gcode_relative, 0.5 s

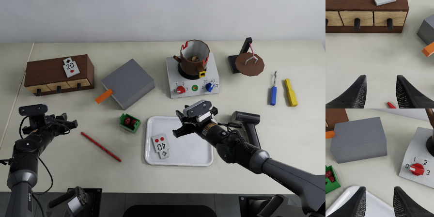R 301 -36 167, 67 54 -50, 57 -81 -11, 32. L 266 391 165, 73 12 -67, 17 -99 1, 35. Camera 0 -1 855, 41 5 -91, 5 -100 -3

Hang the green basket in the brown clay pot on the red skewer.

T1 G91 G1 X-54.0 Y106.5 Z-45.0 A0.1 B-2.8 C10.4 S32.5
T2 G91 G1 X-26.7 Y-34.5 Z12.2 A1.0 B-2.8 C-0.3 S35.8
